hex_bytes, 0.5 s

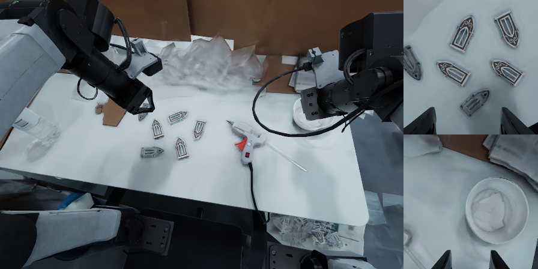R 241 388 266, 10 86 50, 97 -19 13, 31. L -181 363 280, 19 96 21, 76 -1 -65, 53. Camera 556, -8 89 45, 100 9 0

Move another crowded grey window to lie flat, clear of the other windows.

done
